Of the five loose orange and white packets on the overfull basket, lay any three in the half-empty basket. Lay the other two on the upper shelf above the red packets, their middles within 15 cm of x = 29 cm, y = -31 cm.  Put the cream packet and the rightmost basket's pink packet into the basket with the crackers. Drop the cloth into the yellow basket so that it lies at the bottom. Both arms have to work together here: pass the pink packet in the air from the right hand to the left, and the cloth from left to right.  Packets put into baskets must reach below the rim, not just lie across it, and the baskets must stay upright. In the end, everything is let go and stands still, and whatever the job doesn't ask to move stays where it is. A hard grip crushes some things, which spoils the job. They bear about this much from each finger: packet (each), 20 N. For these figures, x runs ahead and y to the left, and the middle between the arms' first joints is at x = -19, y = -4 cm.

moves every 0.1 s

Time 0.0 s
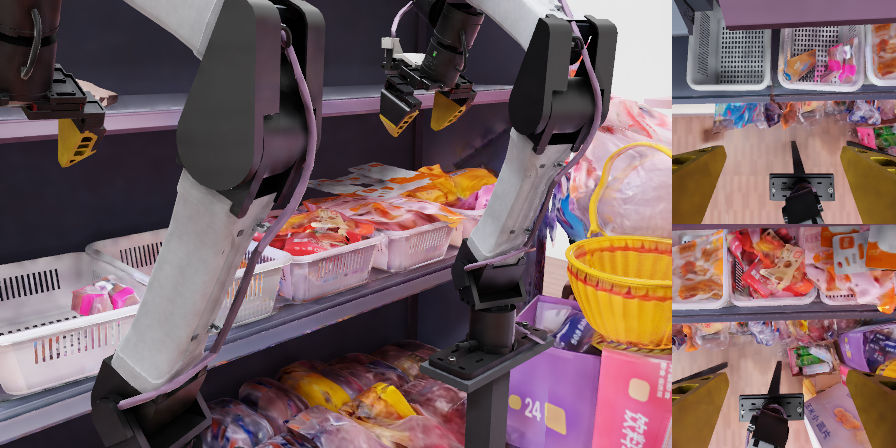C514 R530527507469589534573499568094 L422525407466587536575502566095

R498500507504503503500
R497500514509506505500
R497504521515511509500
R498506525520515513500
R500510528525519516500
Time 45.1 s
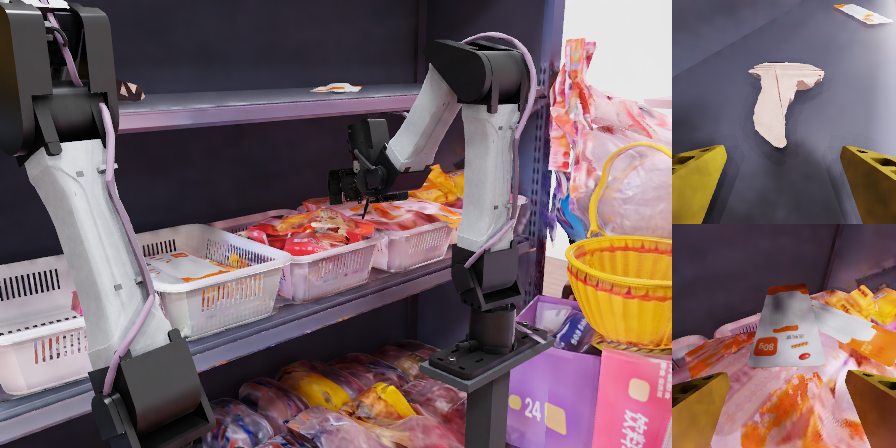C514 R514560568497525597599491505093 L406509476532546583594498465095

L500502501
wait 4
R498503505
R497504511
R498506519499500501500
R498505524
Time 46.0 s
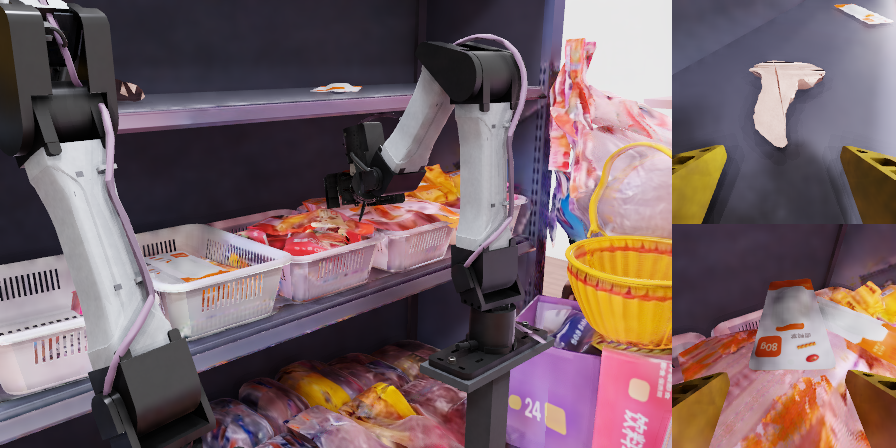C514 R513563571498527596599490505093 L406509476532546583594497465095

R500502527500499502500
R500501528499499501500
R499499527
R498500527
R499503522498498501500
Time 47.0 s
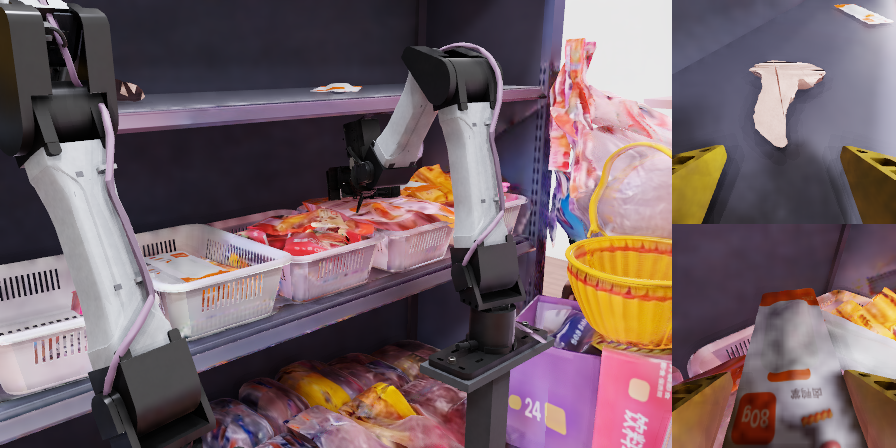C514 R513563586499527596600492503087 L406509476532546583594497465095

R500505500499498500495
R500504500499499500495
R501504500499499499495
R501504500499499499495
R501504500499500499495
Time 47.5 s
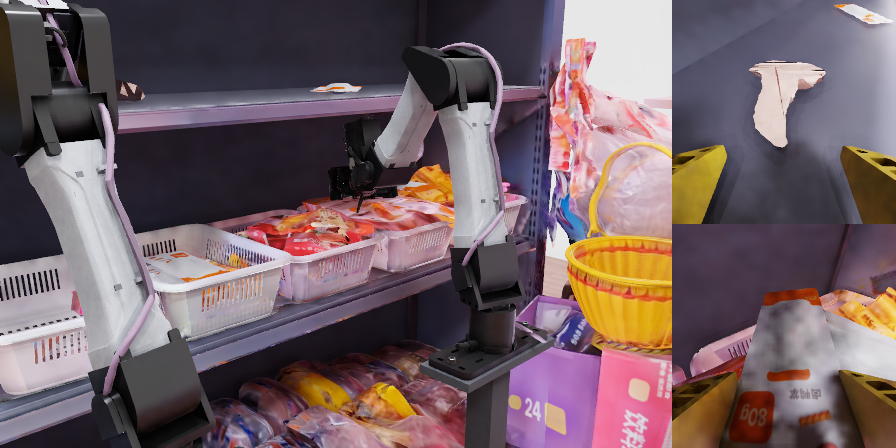C514 R512563586497527596600493505078 L406509476532546583594497465095

R501504500499500499495
R502504499499500499495
R502504499499500499495
R502503499499501499495
R502503499499501499495
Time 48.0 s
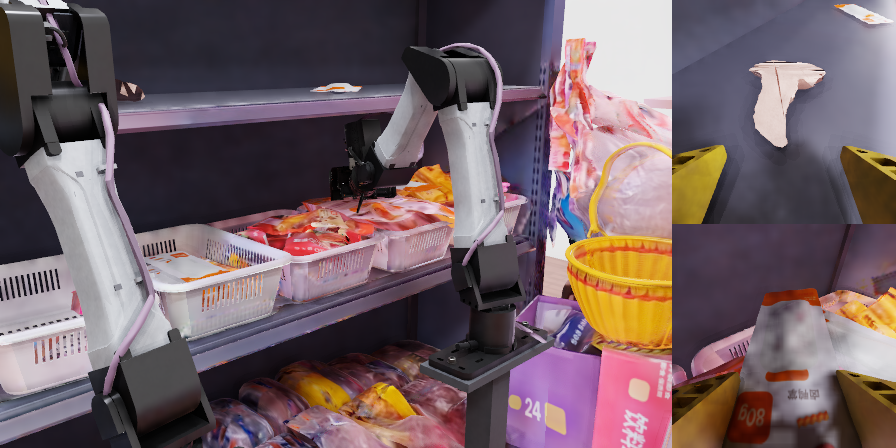C514 R512563586497527596600493505075 L406509476532546583594497465095

R503496498503501500508
R503489497506501500500
R506488489507501501500
R509488482507502503500
R511490478505502503500
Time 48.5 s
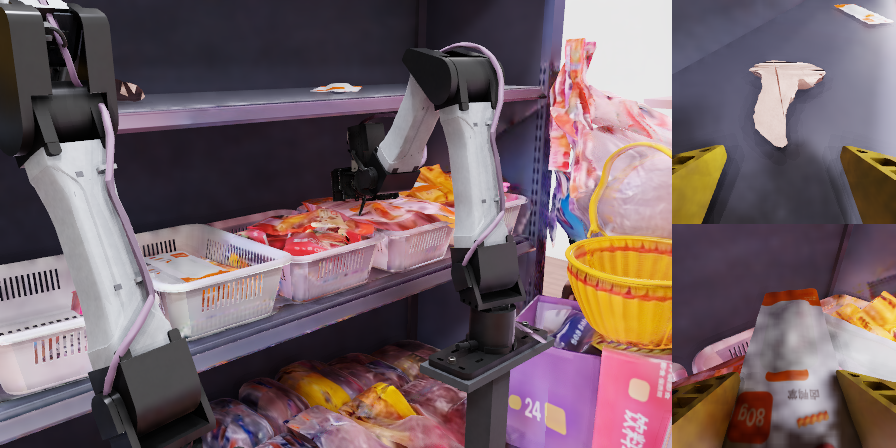C514 R514563584497523597600493505075 L406509476532546583594497465095

R511492477503502503500
R506493484502501502500
R503493490502501502500
R501492494502501502500
R500492494502501502500
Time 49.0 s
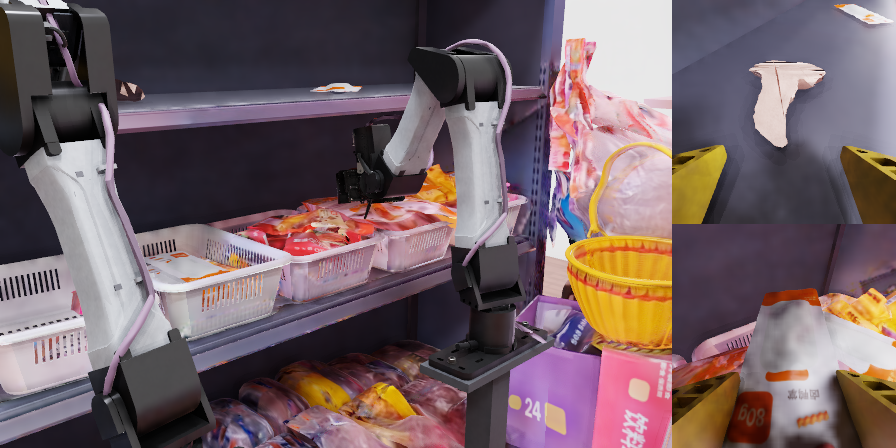C514 R516563580497522597600493504075 L406509476532546583594497465095

R500492495502501502500
R500492495502501502500
R501492496502501502500
R501492497502501502500
R499493499502500502500
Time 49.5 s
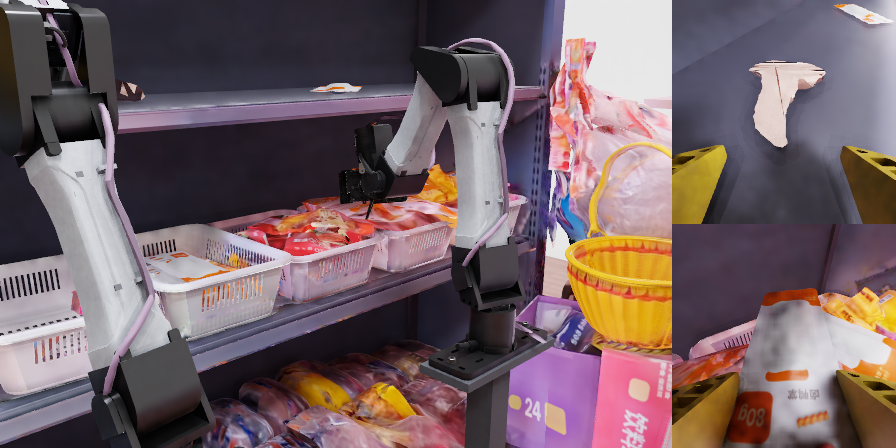C514 R517563579499522597600493503075 L406509476532546583594497465095

R498493500502500502500
R497493501
R497493501
R498494501
R499494501
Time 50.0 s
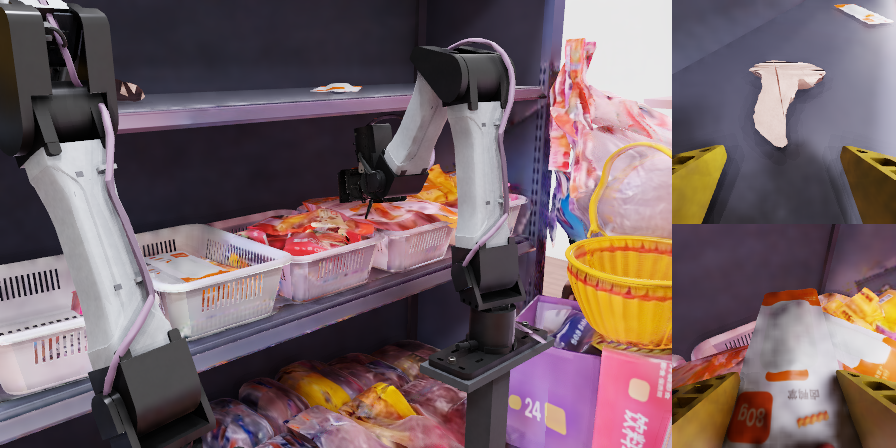C514 R517562579499522598600494503075 L406509476532546583594497465095

R499495502
R499496502
R499497502
R499497502
R499497501
R499497502
R499497502
R499497501
R499497501
R499498501
R499498501
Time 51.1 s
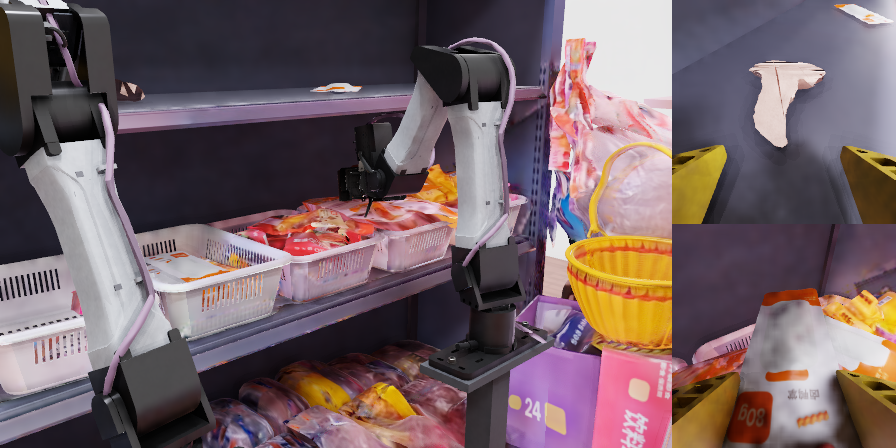C514 R517561579499521598600494502075 L406509476532546583594497465095

hold
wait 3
R505499496500500502500
R510497493500501505500
R525493483501503508500
R539493474501506510500
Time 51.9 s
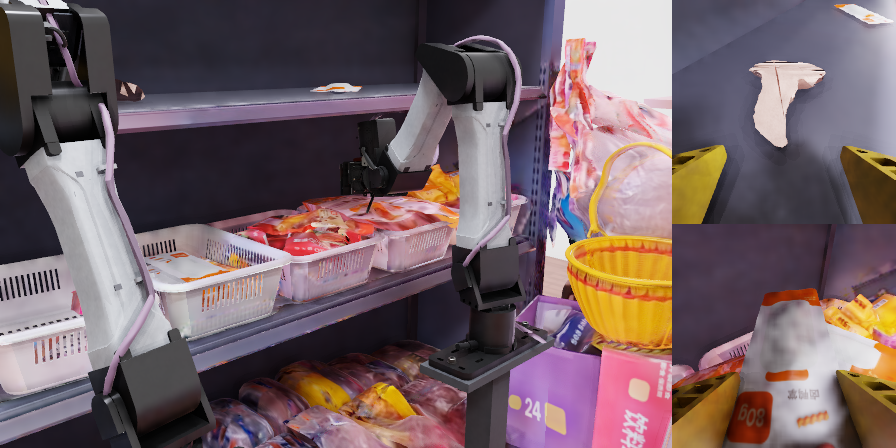C514 R519558577499518598600499501075 L406509476532546583594497465095

R557497461500513509500
R564500453499519508500
R567508437497526504500
R569517425495533500500
R567525420492534497500
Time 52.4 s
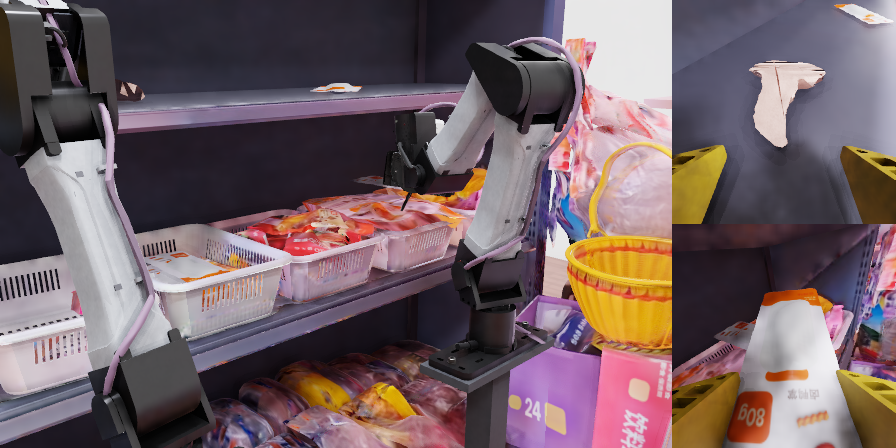C514 R543551555522513597597511476075 L406509476532546583594497465095

R563528420490533494500
R551524431489527493500
R542521440487522493500
R527510454486515492500
R516500462484509492500
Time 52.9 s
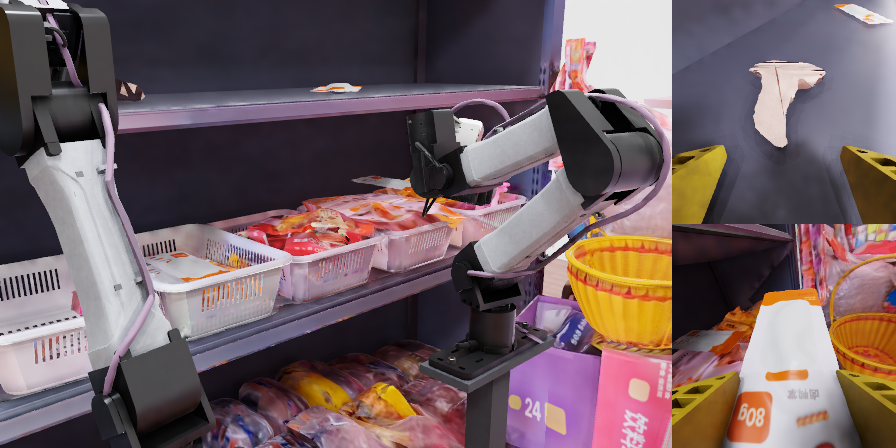C514 R556548533545514588588512454075 L406509476532546583594497465095

R505479471486504492500
R498461476488500494500
R496454477488499494500
R496453477488498493500
R496454477489499492500
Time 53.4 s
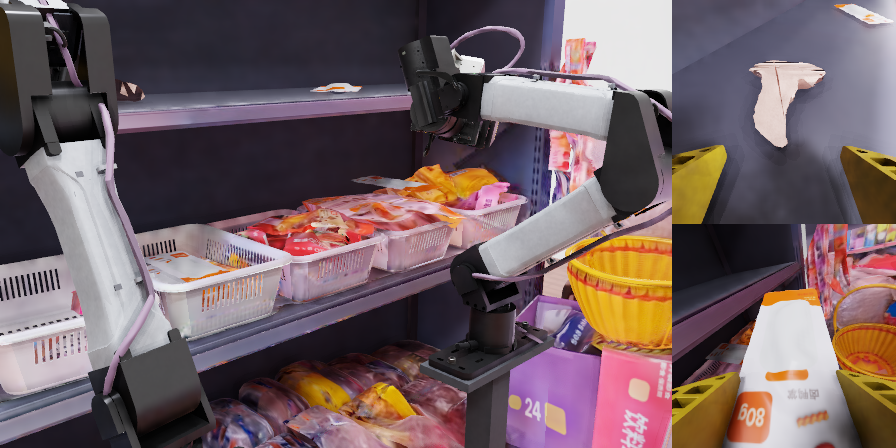C514 R551522525537517591590517460075 L406509476532546583594497465095

R496457478489499491500
R492463481490498491500
R489466484491498492500
R476481489491496492500
R463491494492494492500
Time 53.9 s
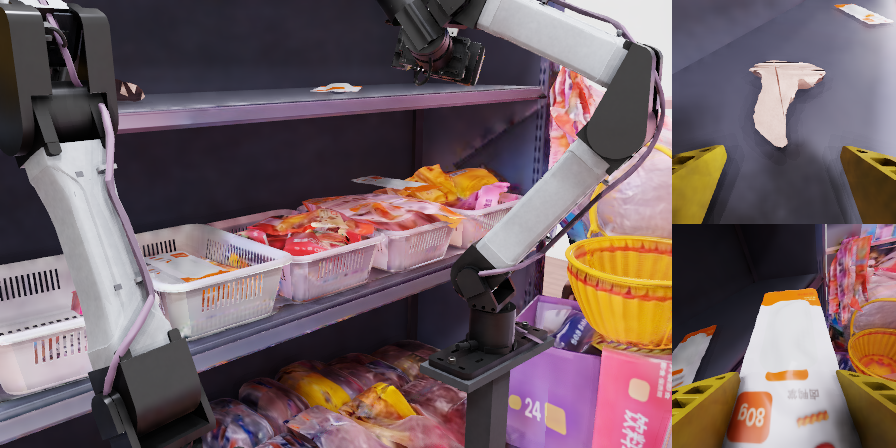C514 R540501520524522594594520471075 L406509476532546583594497465095

R444505498492490491500
R432510501492486491500
R424510501493484492500
R418510502493482493500
R416508501493481495500
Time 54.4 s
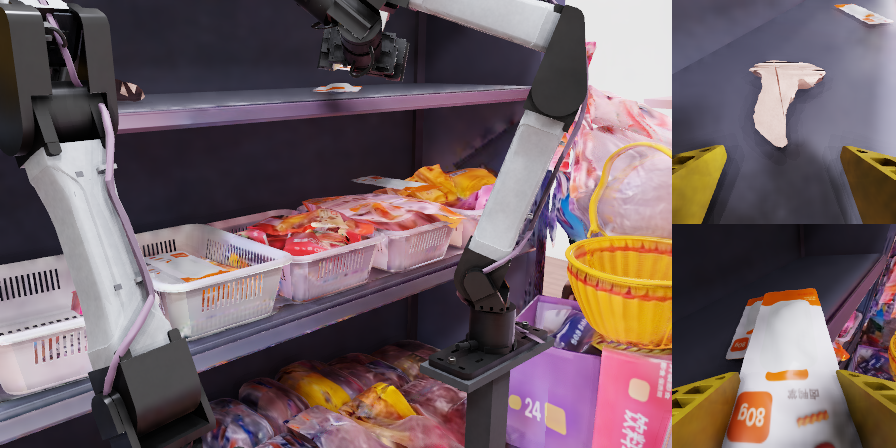C514 R508502521504530595599515492075 L406509476532546583594497465095

R414508502493480494500
R419510502494482493500
R425511502494483493500
R442514502495487494500
R455518503495490494500
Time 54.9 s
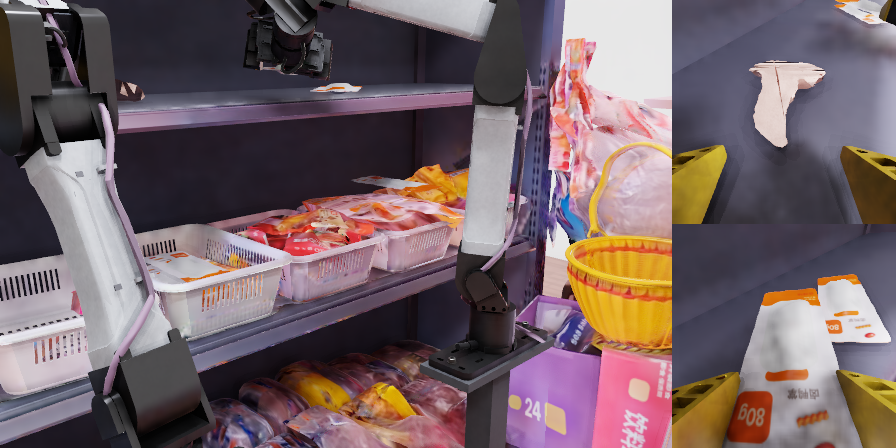C514 R478503522484536592598515511075 L406509476532546583594497465095

R474523504495494493500
R485526505495497493500
R495521505497499493519
R499518504498500492519
R501517504498500491511
